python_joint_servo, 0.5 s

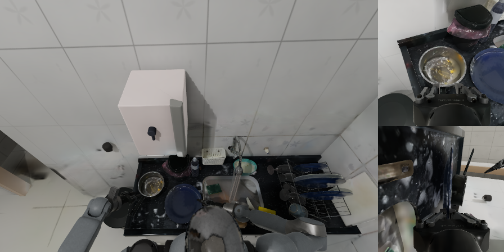R joints -37 38 -56 99 -62 4 17, 352 23 53, 36 89 -28, -2 31 95, 6. L joints 155 -27 -97 -118 -64 34 25, 353 404 176, 53 -33 -78, -42 -90 9, 35. Camera -67 41 1305, 65 3 -76, 1 -100 -3
right.servo_j([-0.652, 0.662, -0.969, 1.732, -1.079, 0.065, 0.305])
right.gripper.move(0.006)
left.servo_j([2.709, -0.474, -1.700, -2.060, -1.110, 0.596, 0.430])
left.gripper.move(0.035)

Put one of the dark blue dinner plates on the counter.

right.servo_j([-0.596, 0.655, -0.972, 1.831, -1.039, 0.074, 0.020])
right.gripper.move(0.026)
left.gripper.move(0.036)
